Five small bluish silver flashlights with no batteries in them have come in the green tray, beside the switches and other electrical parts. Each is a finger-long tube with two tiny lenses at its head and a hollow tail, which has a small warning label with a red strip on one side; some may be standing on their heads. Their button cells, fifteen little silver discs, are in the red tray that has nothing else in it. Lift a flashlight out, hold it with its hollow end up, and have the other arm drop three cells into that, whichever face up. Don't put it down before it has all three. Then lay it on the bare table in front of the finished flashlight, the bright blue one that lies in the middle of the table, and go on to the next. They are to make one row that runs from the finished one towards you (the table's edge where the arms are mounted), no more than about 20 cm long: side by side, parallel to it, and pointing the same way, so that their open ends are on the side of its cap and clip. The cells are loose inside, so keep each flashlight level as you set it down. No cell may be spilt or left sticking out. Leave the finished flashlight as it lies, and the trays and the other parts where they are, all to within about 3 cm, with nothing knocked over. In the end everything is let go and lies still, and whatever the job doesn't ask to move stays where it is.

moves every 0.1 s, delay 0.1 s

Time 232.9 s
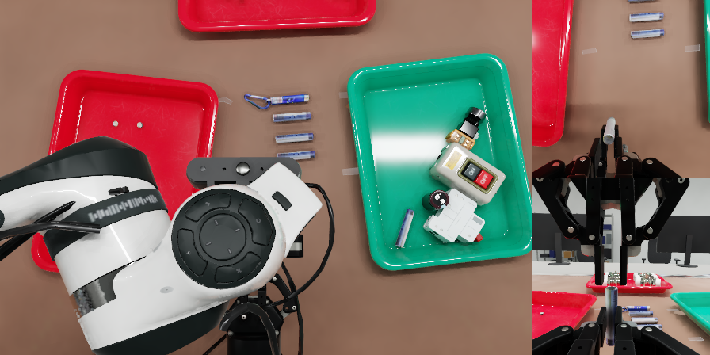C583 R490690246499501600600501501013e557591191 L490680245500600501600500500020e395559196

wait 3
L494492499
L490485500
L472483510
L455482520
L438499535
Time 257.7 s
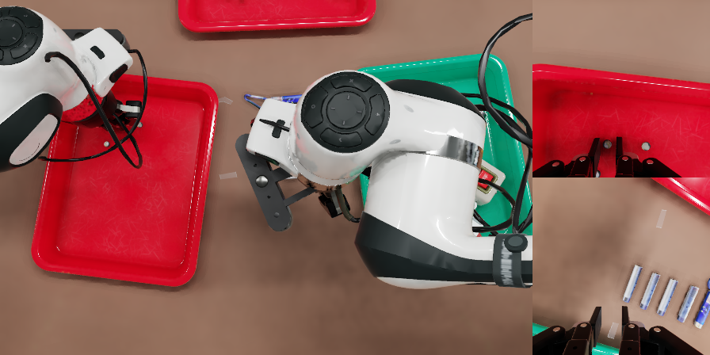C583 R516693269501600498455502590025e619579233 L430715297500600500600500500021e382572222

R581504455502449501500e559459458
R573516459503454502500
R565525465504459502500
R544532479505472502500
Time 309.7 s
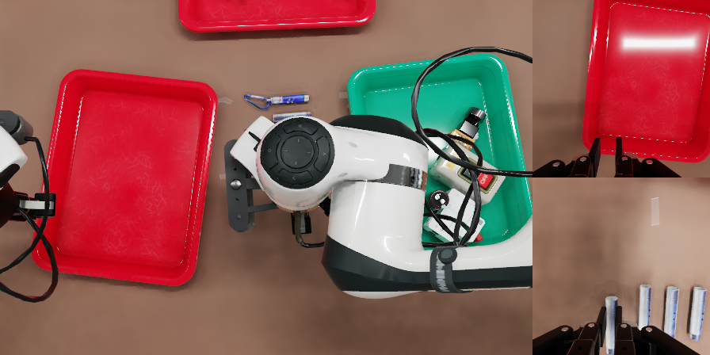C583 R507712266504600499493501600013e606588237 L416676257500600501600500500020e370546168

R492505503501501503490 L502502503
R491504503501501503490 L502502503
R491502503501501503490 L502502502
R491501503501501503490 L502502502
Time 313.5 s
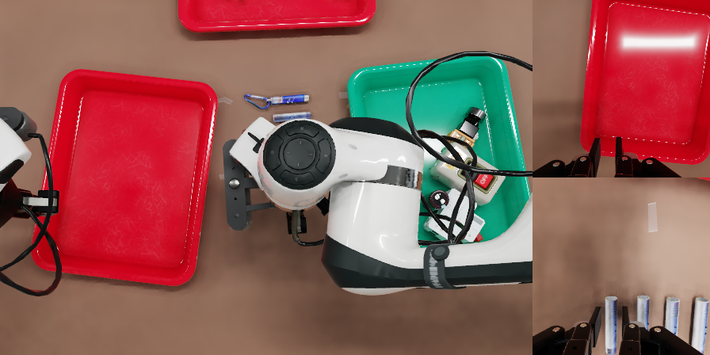C583 R505715266501600500494500600025e605590238 L417676258501600500600499500020e370546169

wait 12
R501490499
R501480500
R502456500
R507435500
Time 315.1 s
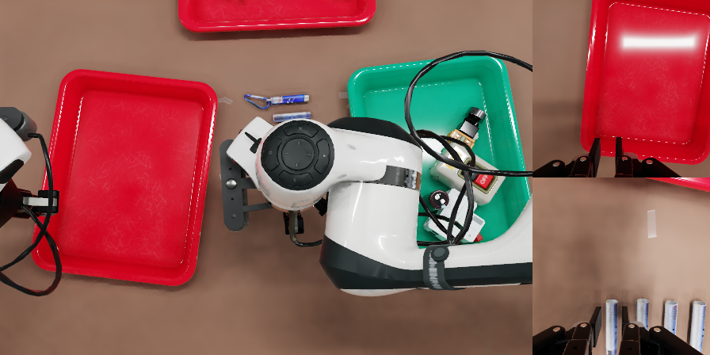C583 R503713266499600500494500600025e605589237 L417676258501600500600499500020e370546169

R529421501
R550415501499500497500
R579433499499499496500
R602453497499498496500e558430444
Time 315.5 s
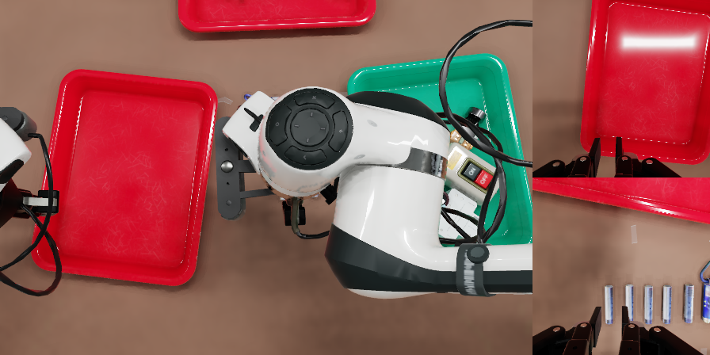C583 R505692269497600500496499600025e613580233 L417676258501600500600499500020e370546169

R611473495499498495500e555435439
R611484493499498496500
R601488492500499497500
R592489492500499497500
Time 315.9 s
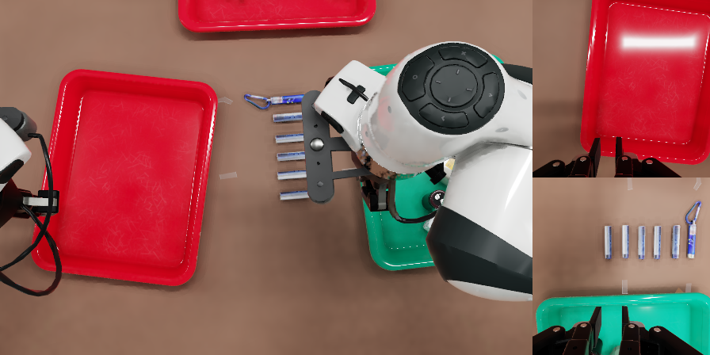C583 R532680272498600500495500600025e630565221 L417676258501600500600499500020e370546169

R577491492500499497500
R565493493500499497500
R547497493
R535499493
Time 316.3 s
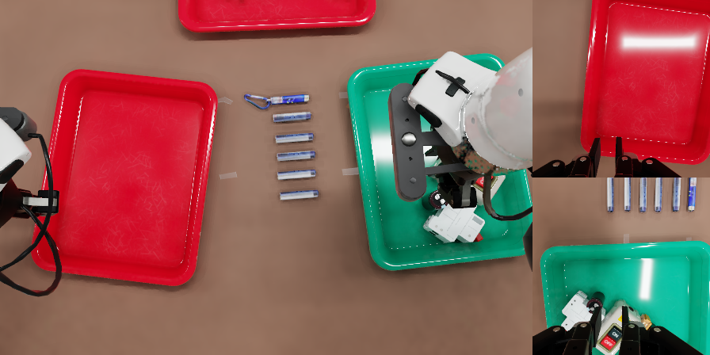C583 R554676272500600500495500600025e641558209 L417676258500600500600500500020e370546169

R524501494
R518502494
R514502495
R511502496
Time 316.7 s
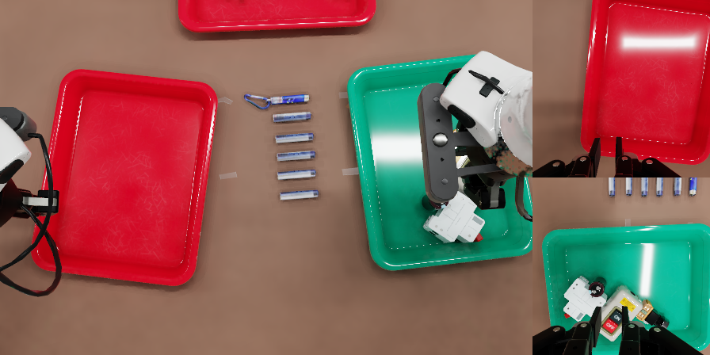C583 R560675272500600501495499600025e645557205 L417676258500600500600500500020e370546169

R509503496
R508503496
R507503496
R507503497
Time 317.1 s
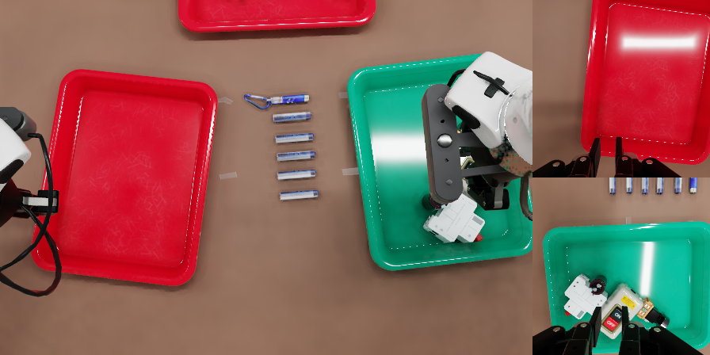C583 R561675272500600501495499600025e646556204 L417676258500600500600500500020e370546169

R507503497
R507503498
R505502499
R503501500
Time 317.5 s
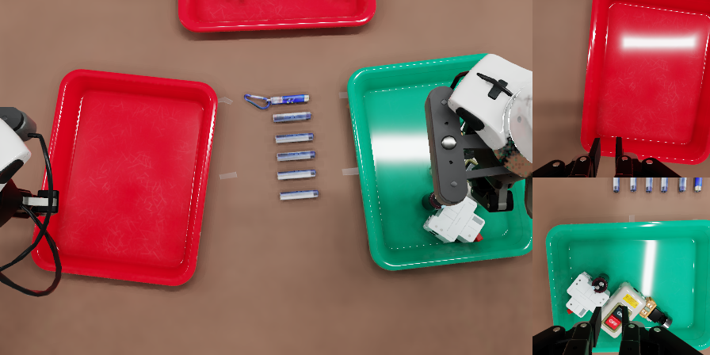C583 R562675271500600499494501600025e645556203 L417676258500600500600500500020e370546169

hold
hold
hold
hold
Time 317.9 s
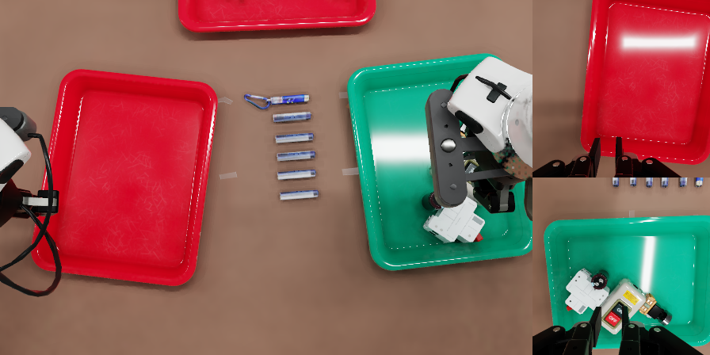C583 R563676271502600500494500600025e643554201 L417676258500600500600500500020e370546169

hold
hold
hold
hold
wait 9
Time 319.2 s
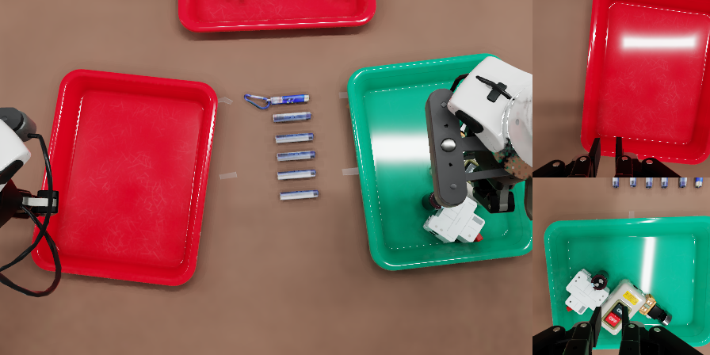C583 R563676271501600500494500600025e643554201 L417676258500600500600500500020e370546169

hold
hold
hold
hold
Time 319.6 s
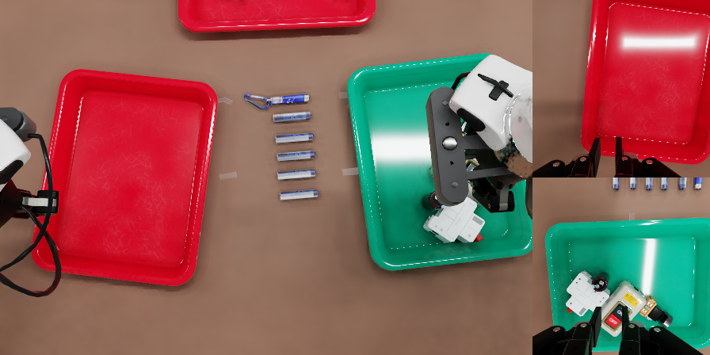C583 R562676271500600500494500600025e644555202 L417676258500600500600500500020e370546169

hold
hold
hold
hold
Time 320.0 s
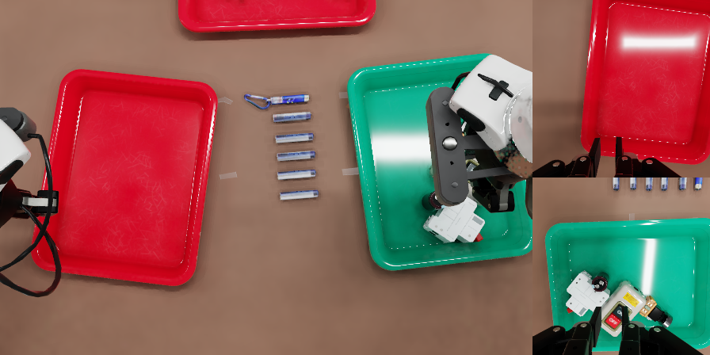C583 R562676271500600500494500600025e644555202 L417676258500600500600500500020e370546169

hold
hold
hold
hold
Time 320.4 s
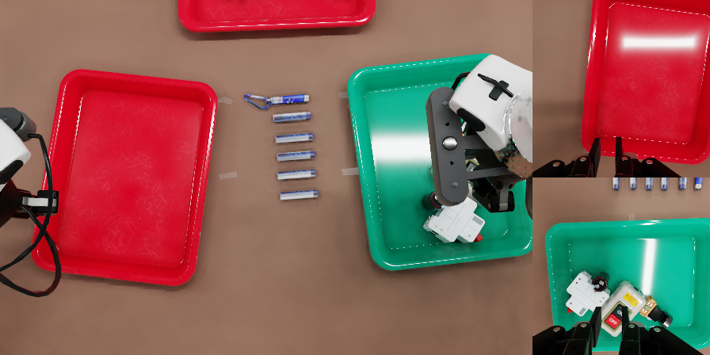C583 R562676271500600500494500600025e644555202 L417676258500600500600500500020e370546169

hold
hold
hold
hold
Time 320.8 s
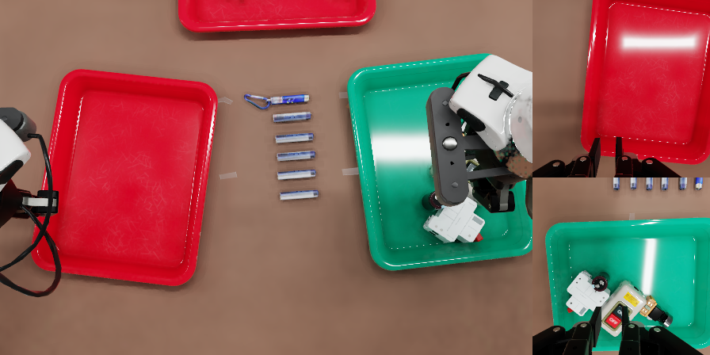C583 R562676271500600499494501600025e644555202 L417676258500600500600500500020e370546169

done
